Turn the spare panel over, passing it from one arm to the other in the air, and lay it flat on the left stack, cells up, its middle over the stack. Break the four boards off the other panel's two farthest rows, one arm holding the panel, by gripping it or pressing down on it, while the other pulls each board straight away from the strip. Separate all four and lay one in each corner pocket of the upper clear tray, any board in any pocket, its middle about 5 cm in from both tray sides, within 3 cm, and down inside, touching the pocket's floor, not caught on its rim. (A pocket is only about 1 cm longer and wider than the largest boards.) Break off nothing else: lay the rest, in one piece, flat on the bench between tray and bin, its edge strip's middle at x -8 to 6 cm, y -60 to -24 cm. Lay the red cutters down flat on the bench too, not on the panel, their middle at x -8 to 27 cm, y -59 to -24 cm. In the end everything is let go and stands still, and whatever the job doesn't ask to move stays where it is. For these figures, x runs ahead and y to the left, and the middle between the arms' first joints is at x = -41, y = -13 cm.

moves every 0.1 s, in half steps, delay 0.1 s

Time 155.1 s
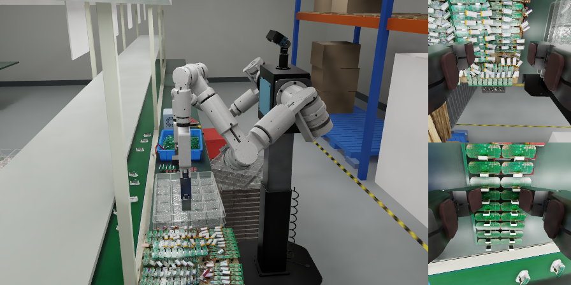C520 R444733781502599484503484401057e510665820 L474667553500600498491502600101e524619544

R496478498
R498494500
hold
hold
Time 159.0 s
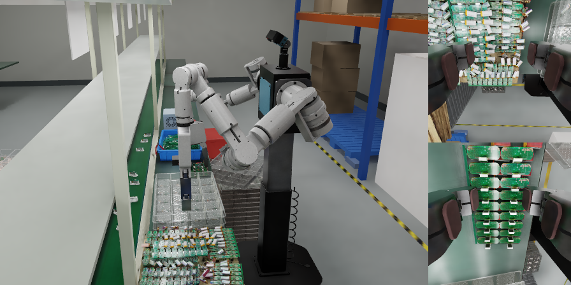C520 R474733778516599502598484507085e501644841 L474667553500600498491502600101e524619544

R493460493498502500510
R490454495500502500511
R490450497500500500508
R492470497e496504485
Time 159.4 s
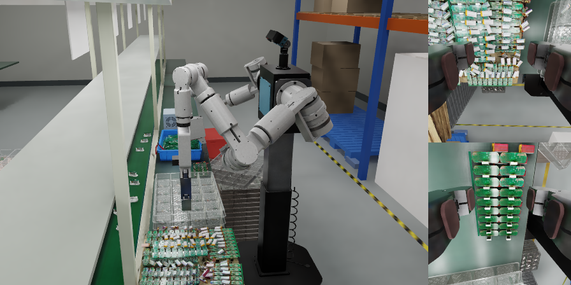C520 R473725778517599503598483507099e499644838 L474667553500600498491502600101e524619544

R496492498e503514488
R502502496
hold
hold
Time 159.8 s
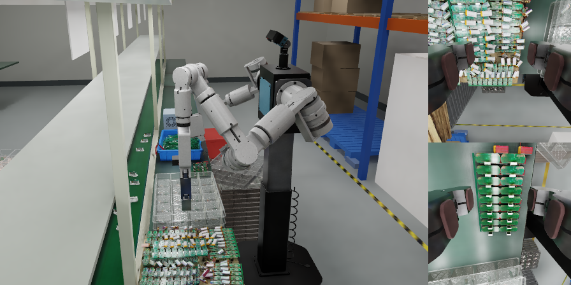C520 R472722778516599502598484506101e499645836 L474667553500600498491502600101e524619544

hold
R496500498500504502500e502504498
R485502492501512506500e505514490
R472506483501524510500e508526479
R462508476500534514500e515538470
R459508473498546516500e520546462
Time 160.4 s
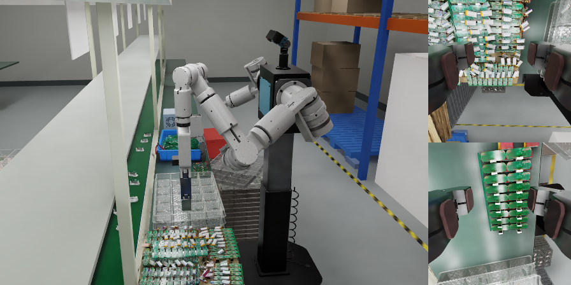C520 R467723776511599501599490493101e500649833 L474667553500600498491502600101e524619544

R457510473496556516500e527552457
R460512476496562514500e534558447
R468512482495570511500e540558444
R473514493493574511500e546558445
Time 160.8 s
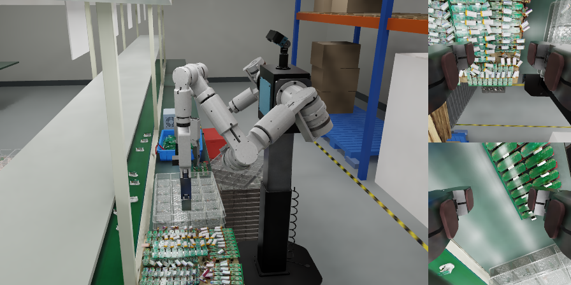C520 R457725772498600498586501449101e506660823 L474667553500600498491502600101e524619544

R488520501493576507500e552556445
R503524510494574503500e552550445
R512528517494570501500e554544450
R520528520494564497500e549536455
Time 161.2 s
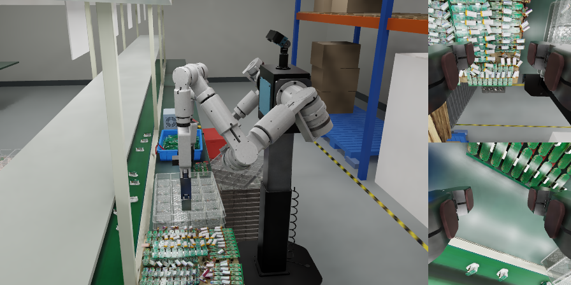C520 R454729774490599498544502410101e517671812 L474667553500600498491502600101e524619544

R524526521496554496500e540528462
R523520515498538498500e531520473
R515512508498522498500e520512484
R506506503500508500500e507504493
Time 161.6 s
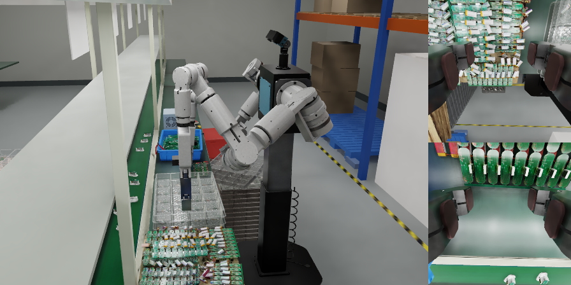C520 R458734778491600499509500400101e524677805 L474667553500600498491502600101e524619544

hold
hold
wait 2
R500502500 L500500500500500500471
R498504500 L500500500500500500471
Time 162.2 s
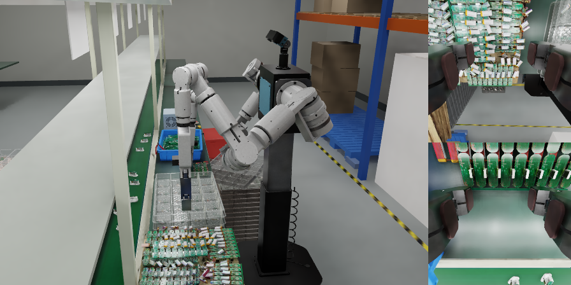C520 R459734779491600499507500400101e525677804 L474667553500600498491502600087e524619544

R498504500
R500504500
R500504500 Le510490485
R498504500 Le510490483
